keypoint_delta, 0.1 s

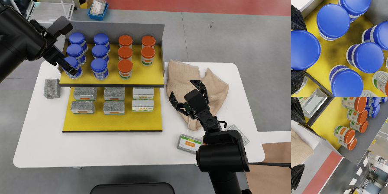R 187 629 371, -24 41 88, 81 -41 42, 84. L -289 657 461, 21 95 22, 70 1 -71, 69. Camera 866, 5 89 44, 100 -6 0

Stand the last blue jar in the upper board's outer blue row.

R500500500497502498504499502 L502508503471499529530500471
